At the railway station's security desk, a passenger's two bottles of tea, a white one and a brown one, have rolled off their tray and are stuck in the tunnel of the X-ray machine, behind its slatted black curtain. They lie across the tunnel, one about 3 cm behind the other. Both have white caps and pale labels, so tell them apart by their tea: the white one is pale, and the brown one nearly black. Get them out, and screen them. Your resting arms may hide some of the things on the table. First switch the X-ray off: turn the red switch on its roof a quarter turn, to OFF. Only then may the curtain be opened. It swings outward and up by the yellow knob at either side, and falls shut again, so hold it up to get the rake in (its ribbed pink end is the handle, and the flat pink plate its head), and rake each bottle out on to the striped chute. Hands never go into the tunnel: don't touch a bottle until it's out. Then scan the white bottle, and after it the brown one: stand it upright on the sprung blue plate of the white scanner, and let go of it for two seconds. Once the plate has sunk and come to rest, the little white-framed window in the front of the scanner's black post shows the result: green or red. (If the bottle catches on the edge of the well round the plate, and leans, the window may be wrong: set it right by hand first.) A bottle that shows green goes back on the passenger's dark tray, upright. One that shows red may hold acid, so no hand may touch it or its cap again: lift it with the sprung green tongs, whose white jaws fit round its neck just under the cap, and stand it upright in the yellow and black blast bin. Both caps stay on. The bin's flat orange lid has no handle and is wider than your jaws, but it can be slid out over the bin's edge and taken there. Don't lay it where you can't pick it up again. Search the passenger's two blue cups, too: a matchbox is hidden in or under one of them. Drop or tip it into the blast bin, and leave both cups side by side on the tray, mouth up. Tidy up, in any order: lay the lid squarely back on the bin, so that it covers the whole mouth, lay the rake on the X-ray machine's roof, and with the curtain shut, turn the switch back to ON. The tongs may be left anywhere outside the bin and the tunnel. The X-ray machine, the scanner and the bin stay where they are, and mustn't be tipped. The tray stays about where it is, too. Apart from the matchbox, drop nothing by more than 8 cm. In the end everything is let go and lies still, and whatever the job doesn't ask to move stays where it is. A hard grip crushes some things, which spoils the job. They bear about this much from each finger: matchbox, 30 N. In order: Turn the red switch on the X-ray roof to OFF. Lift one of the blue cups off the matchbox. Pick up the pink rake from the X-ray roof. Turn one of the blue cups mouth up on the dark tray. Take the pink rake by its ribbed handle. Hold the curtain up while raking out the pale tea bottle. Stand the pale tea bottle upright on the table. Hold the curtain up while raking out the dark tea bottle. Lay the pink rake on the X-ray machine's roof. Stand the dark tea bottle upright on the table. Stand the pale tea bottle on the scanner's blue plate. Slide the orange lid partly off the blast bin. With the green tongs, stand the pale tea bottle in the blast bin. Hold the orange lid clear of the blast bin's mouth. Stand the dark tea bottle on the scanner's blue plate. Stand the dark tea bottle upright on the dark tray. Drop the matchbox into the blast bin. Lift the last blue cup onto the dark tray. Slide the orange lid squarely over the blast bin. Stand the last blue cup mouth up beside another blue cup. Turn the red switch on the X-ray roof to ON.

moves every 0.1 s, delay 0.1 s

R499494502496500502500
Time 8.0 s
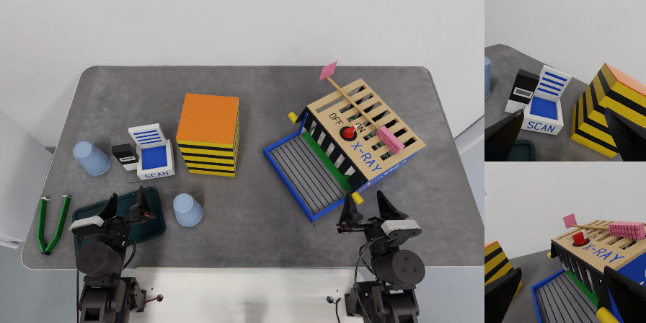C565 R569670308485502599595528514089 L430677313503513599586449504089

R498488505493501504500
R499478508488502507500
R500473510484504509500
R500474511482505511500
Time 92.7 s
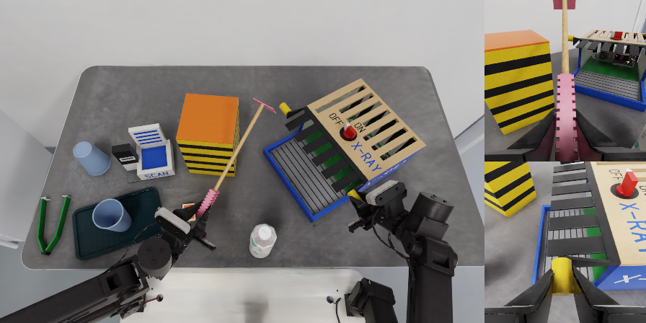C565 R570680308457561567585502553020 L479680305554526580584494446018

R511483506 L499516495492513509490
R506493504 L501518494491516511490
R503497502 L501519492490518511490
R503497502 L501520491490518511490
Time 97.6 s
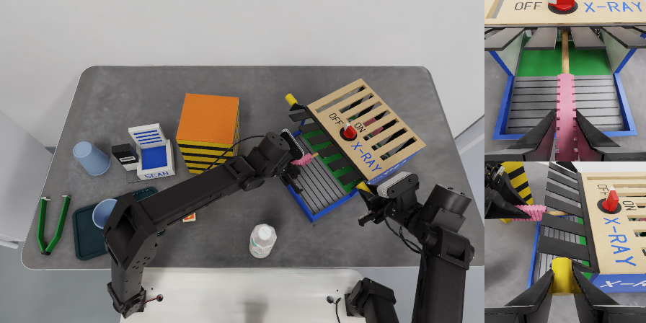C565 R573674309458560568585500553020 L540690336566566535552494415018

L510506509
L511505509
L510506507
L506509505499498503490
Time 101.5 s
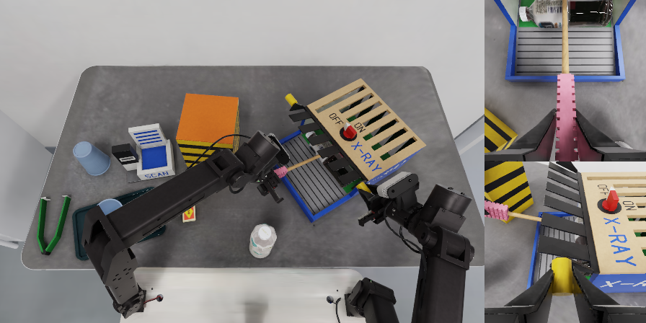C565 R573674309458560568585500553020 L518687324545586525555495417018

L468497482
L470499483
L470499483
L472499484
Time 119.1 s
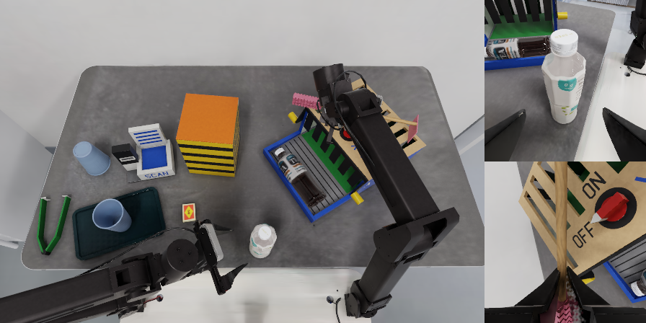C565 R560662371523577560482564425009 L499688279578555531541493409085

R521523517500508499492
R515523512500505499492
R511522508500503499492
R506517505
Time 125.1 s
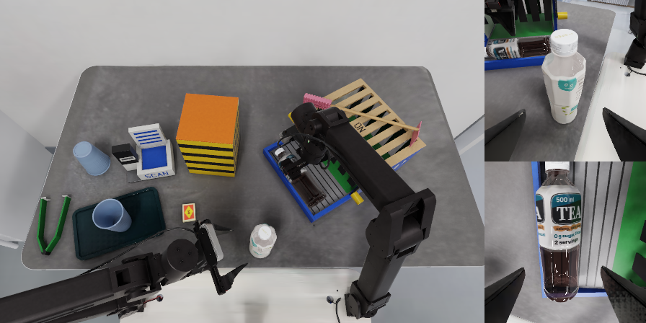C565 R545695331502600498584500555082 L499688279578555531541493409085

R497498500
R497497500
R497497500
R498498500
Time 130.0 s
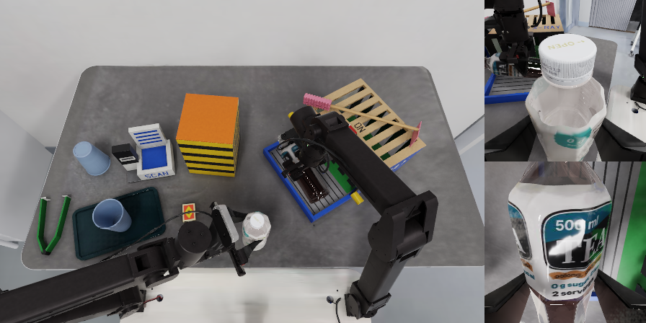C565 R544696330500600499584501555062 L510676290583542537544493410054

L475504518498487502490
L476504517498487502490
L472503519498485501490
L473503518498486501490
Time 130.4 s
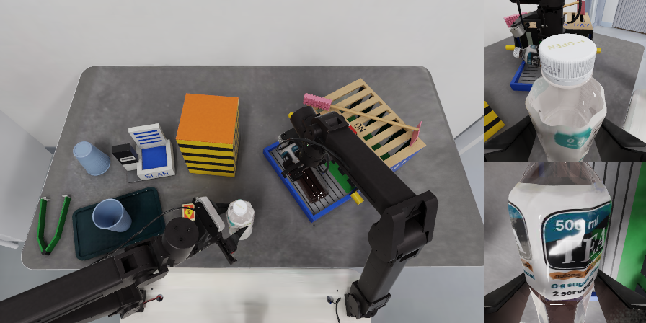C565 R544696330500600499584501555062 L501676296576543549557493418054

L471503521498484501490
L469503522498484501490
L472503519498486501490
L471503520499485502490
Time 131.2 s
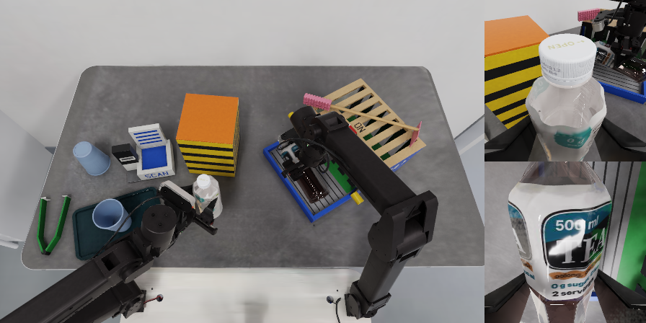C565 R544696330500600499584501555062 L480676312552545573583492445054

L471498519500485500490
R498494501503499502490 L470499519500484500490
R496489501505499503490 L469499519500484500490
R496489501505498503490 L471498518500485500490
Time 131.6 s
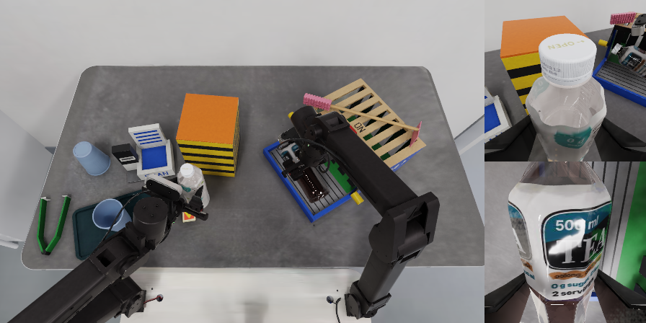C565 R544694331499600501583500555062 L468676319537545582593492463054

R493485500508497504490 L470498518500485500490
R491479499511496506490 L467498519500484500490
R490477501511497506490 L470498516500485500490
R487479502512496508490 L469498516500484500490
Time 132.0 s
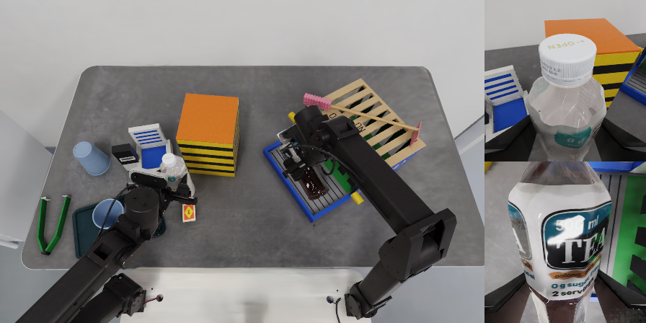C565 R542689330494599510582498558062 L458676325523545586597492478054

R486482502512496508490 L467498517501483499490
R486483501511496508490 L469498515501485500490
R482485502513496510490 L469498517501485500490
R480487501514495510490 L468499520501485500490
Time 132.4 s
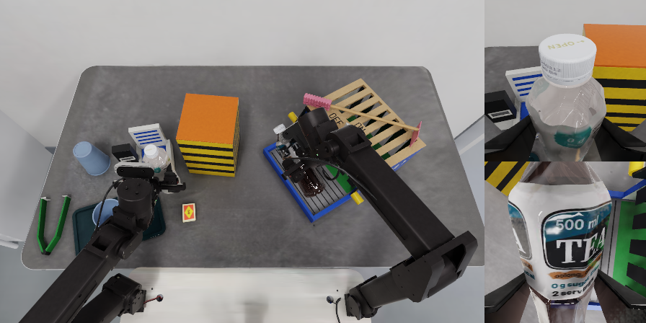C565 R538681329484596525579497561062 L446676331504545589600493499054

R481489502512496510490 L472499518501487500490
R478491502513496511490 L475499522501489500490
R475494501515496511490 L476500528501490500490
R476495501513497511490 L480500526501492500490
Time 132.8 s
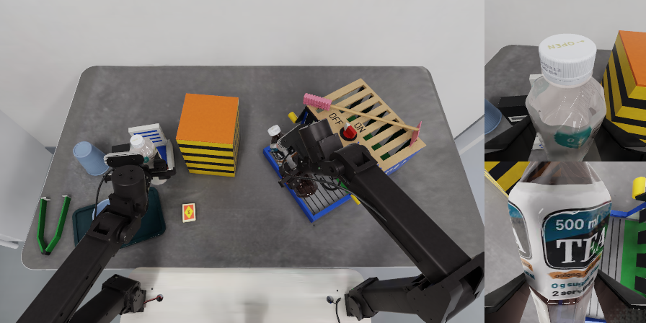C565 R533680327474590536576496565062 L436676339491545589599493514054

R471497501515496513490 L486501526501495500490
R466501499518496515490 L489502530
R461503495519495518490 L492502528
R458501495519495520490 L494501523
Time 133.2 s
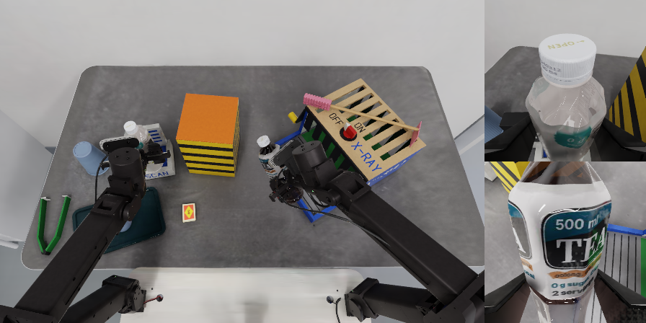C565 R524685322461580546572495570062 L430678349486545588598492520054

R471493503514498515490 L497500513
R470491503515498516490 L498500510
R466494500517497519490 L496501510
R473494499513497515490 L497501508
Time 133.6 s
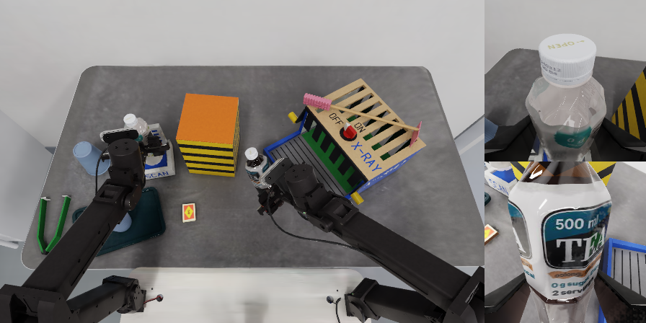C565 R514690319448567553569495573062 L429678354486544589598492519054

R470492498513496517490 L498504504
R466492499515497520490 L499507502
R473492500512498517490 L499507501
R472492497512497517490 L499510500
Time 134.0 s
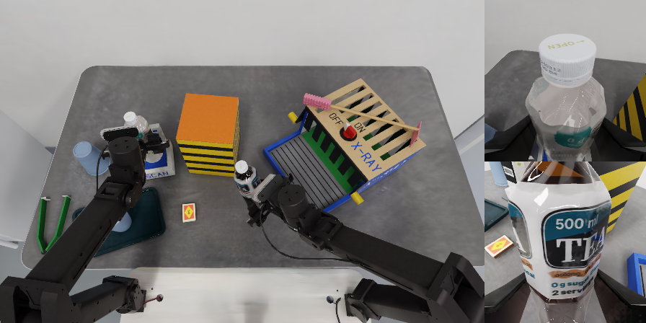C565 R505695315436554556564497577062 L429679356486544589598492519054

R469493497515497520490 L499512500
R476492498512498517490 L499510500
R482495498509498515490 L498510500
R484498503509499515490 L498510500
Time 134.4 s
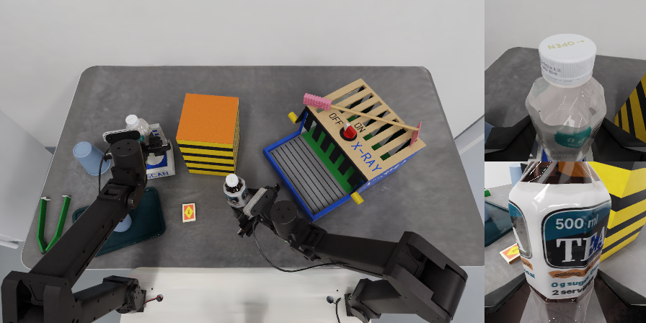C565 R496701312428541556561498580062 L429682356486544589598492519054

R489505502507499512490 L499513500
R494504501506500509490 L499514500
R497503500504500506490 L499513501
R499506500502500504490 L499511501
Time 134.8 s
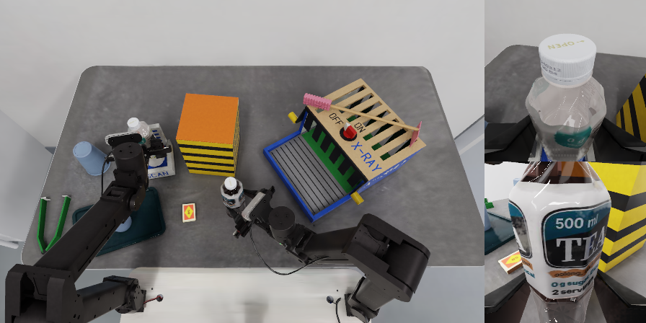C565 R493704313425530558561498579062 L429685356486543589598492519054

R501506500 L498510499
R502505499 L498509498
R502505498499500500523 L498508498498499500536
R502505498499500500523 L499508498498499500536
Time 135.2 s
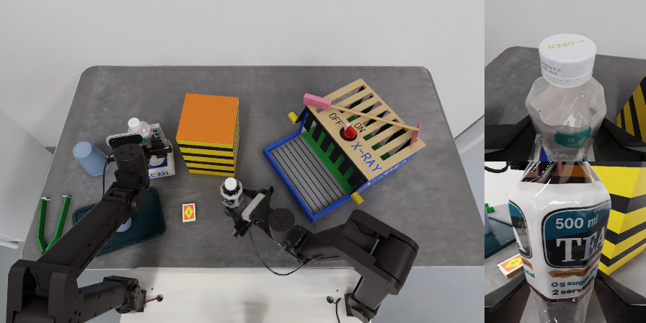C565 R492704313424527559561498579063 L429686357486542590598491519056

R502505498499500500520 L499509498497499500529
R503507498 L498514496495499501509
R503507498 L499512496495500501500
R502505498 L499508497497500500500
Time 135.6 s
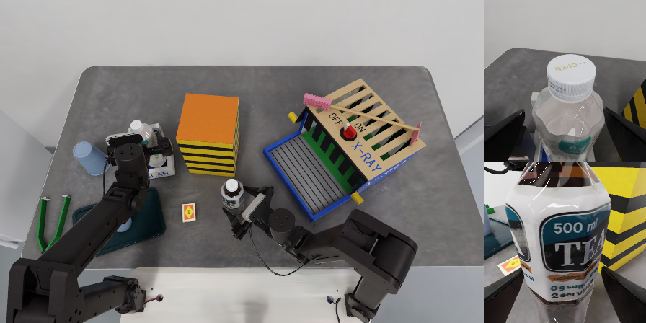C565 R492705313424526559561499579083 L429686357486542590598492520087

R501503499 L500505498
R507500495498500498500 L501501492498500500500
R513498490497500496500 L503499487
R520491484495500493500 L504494478497500500500
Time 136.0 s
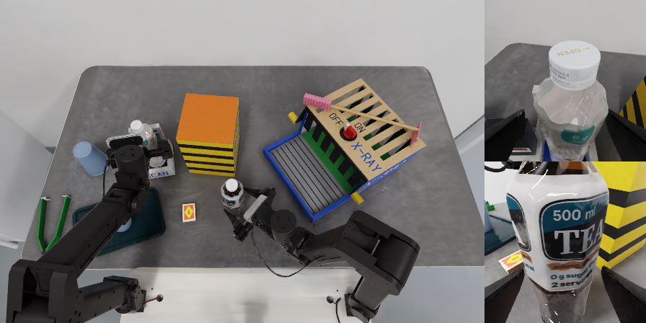C565 R494705312424528558561499579083 L429688355485544589598492520087

R525488480493501491500 L505492472496500499500
R522492482493501491500 L504493476497500499500
R518493487492503490500 L503497480497499500500
R514490490491504489500 L502497483497499500500
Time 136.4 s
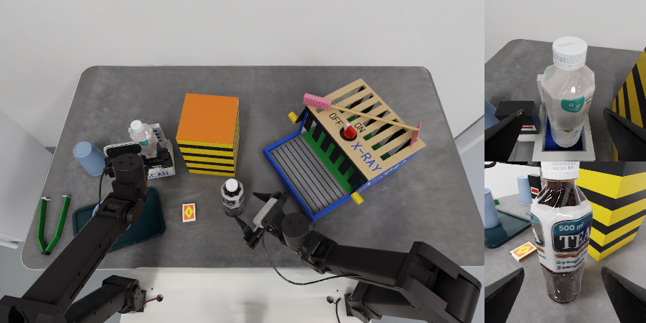C565 R501699306426536557561499580083 L430684347486546587598492520087

R512486493492504491500 L502496485
R511492493493504492500 L501496488
R509495494495503493500 L501497491499500500500
R507493496497503495500 L501497492
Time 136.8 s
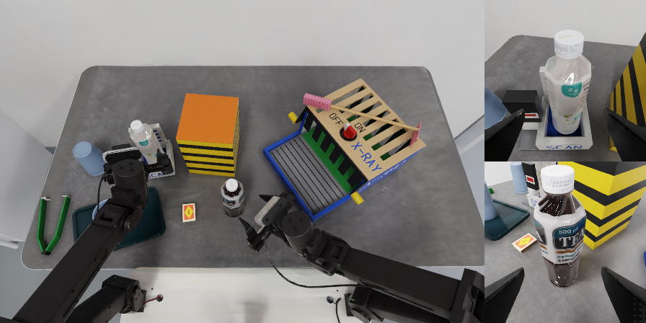C565 R505693302433549555564500577083 L431683341486549586598493520087

R506493498497502496500 L501498493
R505493498498502496500 L501497494499500500500
R504493498498502497500 L500498495
R504492498498502497500 L500497495
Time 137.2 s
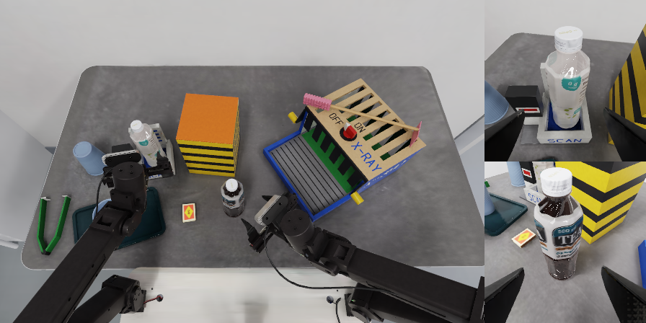C565 R507691301436554555565500576083 L432683339486551585598493520087

R505491498498502497500 L501495495
R504494499 L501495497
R502497500 L500497498
R501498500 L500498499
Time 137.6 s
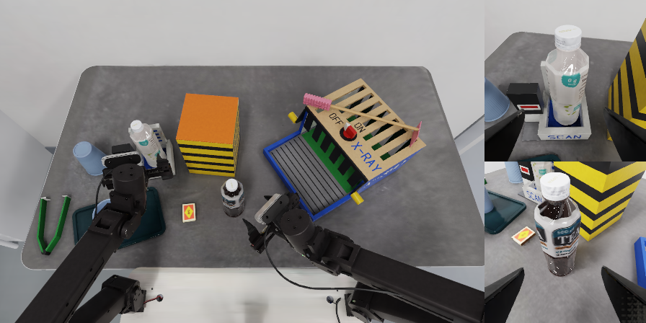C565 R508689300439558554566500575083 L432683337486551585598493520087

R501497501 L500497500
R501497501 L500497500
R501497501 L499497500
R500497501 L500498500
R500498501
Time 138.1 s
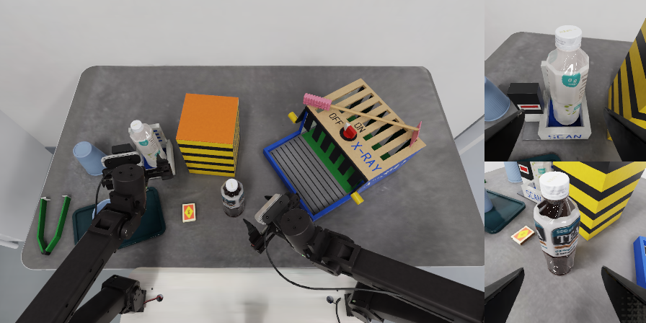C565 R508689300439558555567499575083 L432682337486551585598493520087

hold
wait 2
L494499498499496496500
L488499495497493493500
L481500492496488489500
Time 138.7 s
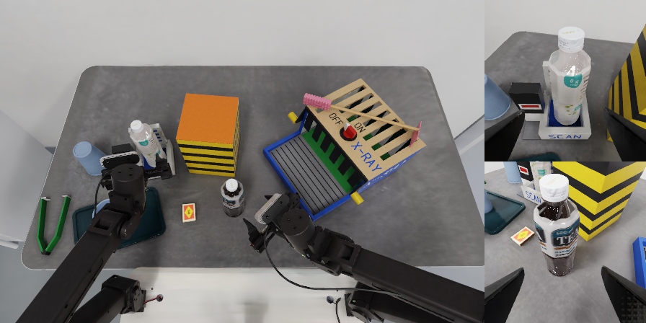C565 R508688300439557555567499575083 L431682337485551585597491523087

L479503490495486487500
L478504488494485485500
L478503488495485485500
L478503488495485485500
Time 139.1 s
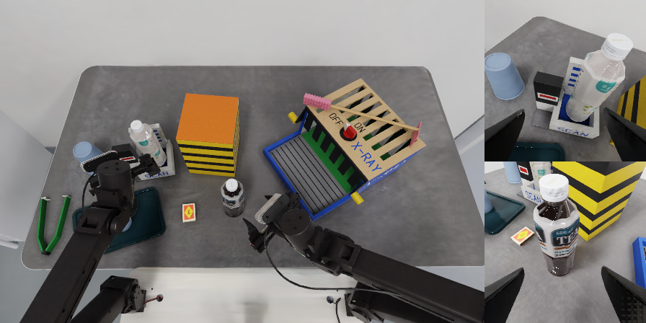C565 R508688300439557555567499574083 L423681333478558578588478541087

L478504488495485486500
L479504488496484486500
L479504488496484486500
L478504488496484486500
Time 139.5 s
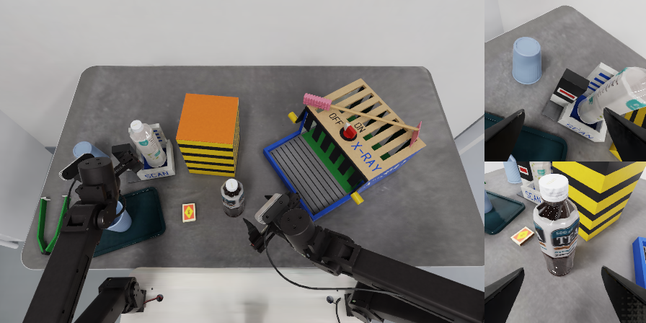C565 R508688300439557555567499574083 L414681329473565571573466560087

L478504488496484486500
L479504488496484486500
L479504488497484486500
L479504488497483487500
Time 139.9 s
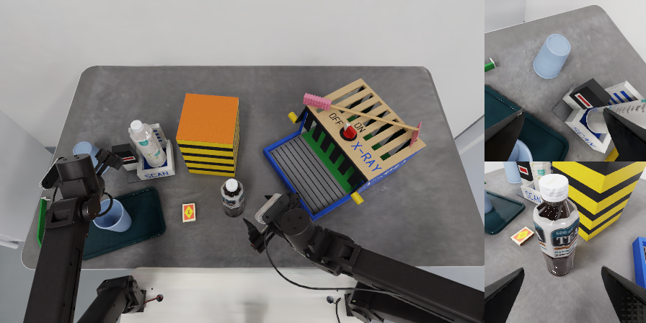C565 R508688300439557555567499574083 L407681326470572563554458573087

L479503488497483487500
L479503488498483487500
L479503488498483487500
L480504488498483487500
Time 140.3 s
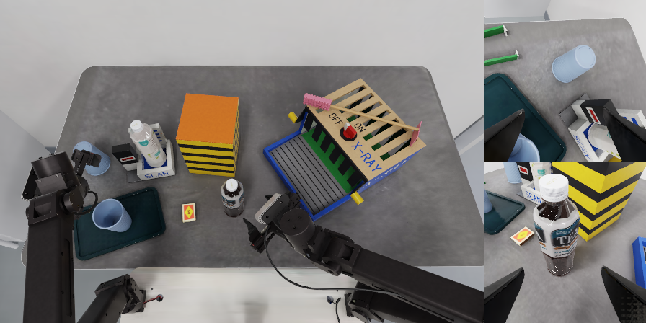C565 R508688300439557555567499574083 L397681322468578554526453584087

L479503488498482487500
L480504488498482487500
L480503488498482488500
L480504488499482488500
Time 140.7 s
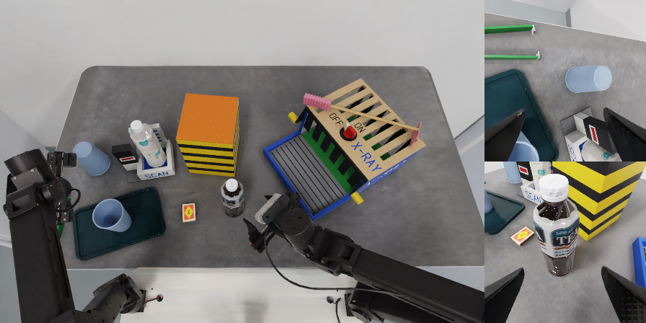C565 R508688300439557555567499574083 L389680319468583546502452587087

L479503488499482488500
R502495505497502502500 L479503488499482488500
R505491510494503503500 L480503488499482488500
R508484518489506506500 L481504488499482489500
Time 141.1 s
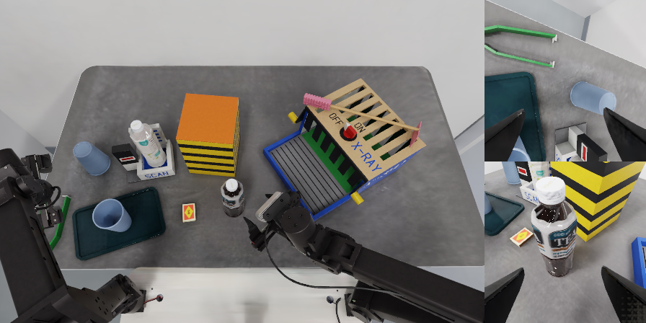C565 R509687302440558555568501573083 L379680315470587538471454584087

R510481522485507508500 L482505488499482489500
R507488515488505506500 L489505492499488492500
R508490514487505505500 L491506492499488492500
R510487519485506506500 L489506491499486491500
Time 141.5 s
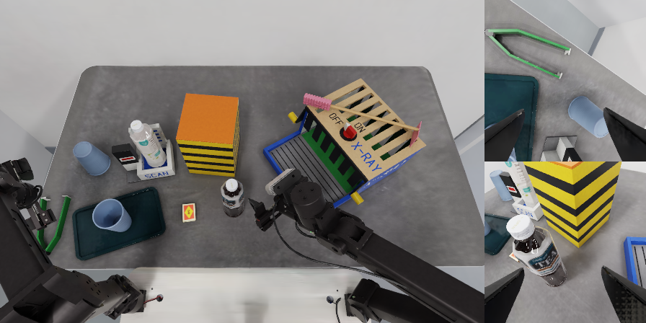C565 R512679310439560552573516566083 L372680312472590532450457576087

R508486517488506506500 L491506491499488493500
R507487515487506506500 L492508492499488492500
R509485519484507507500 L491509491499486491500
R508488516488506506500 L493508492499488492500
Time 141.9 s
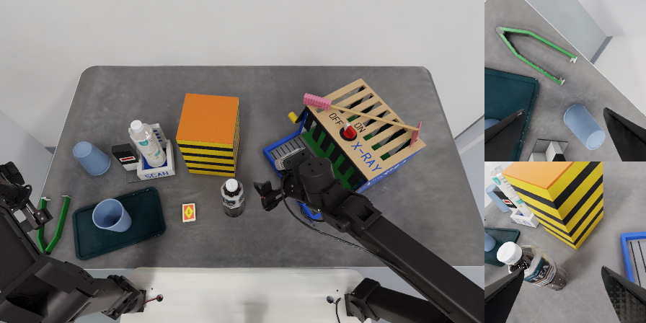C565 R515672317439563548576531556083 L368681310474592528436462566087

R507489516487506506500 L494509492499487492500
R507486520484507507500 L493512491500484491500
R506489516488506505500 L495511492499488492500
R501492514487507506500 L496512492499487492500
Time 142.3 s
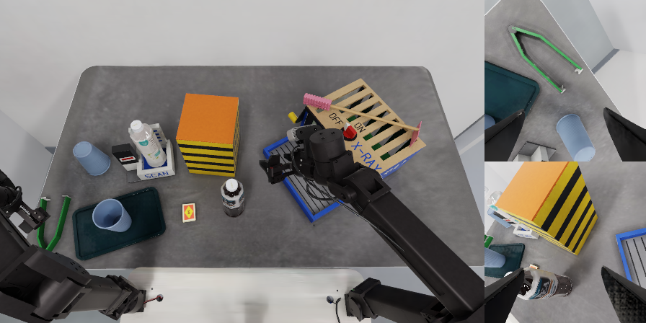C565 R517665325438564545578544545083 L364683308477594525424466555087

R499492519483508507500 L495515492499484491500
R495491526481511509500 L495520490499481489500
R491495525481511509500 L496521490500480489500
R484502523480511509500 L498522490500480489500
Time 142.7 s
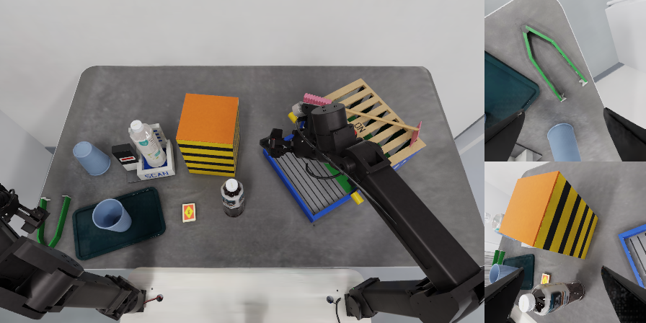C565 R516659335436566540577559525083 L361688306481596521410475536087

R481504524480511509500 L500524490499480489500
R475508523481511509500 L502526491499480489500
R473510520483510509500 L502525492500481490500
R479510514487508506500 L503519493500486492500
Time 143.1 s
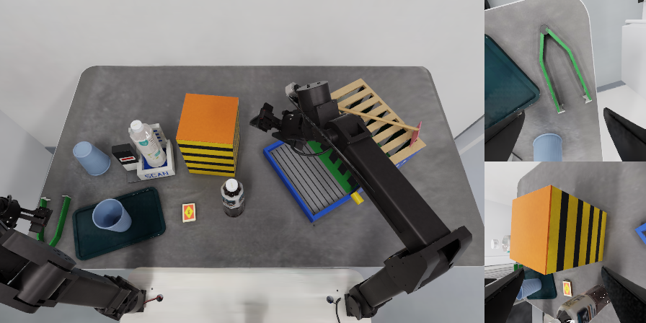C565 R508658345434567534571570501083 L359696303487598517402485513087

R483508512489507505505 L503517494499489493500
R484507511490506504505 L504516494499490493500
R484509510491505504500 L504517494499490493500
R487510507491504503500 L504514495499491494500
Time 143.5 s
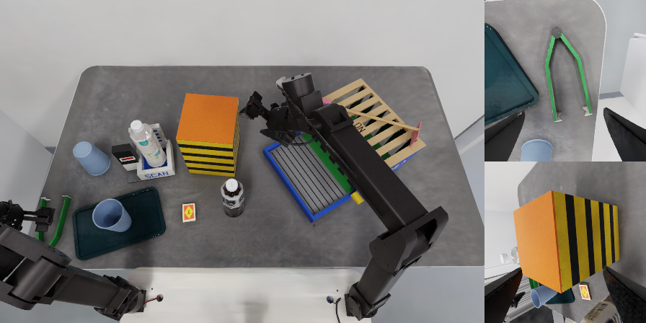C565 R502659350432566532566574488088 L358700302490598516400490500087

R490508506493504502500 L504512496499493495500
R492507505494503502500 L505511495499494495500
R492507504495502501500 L505511495499494495500
R492508504495502501500 L505511495499494494500
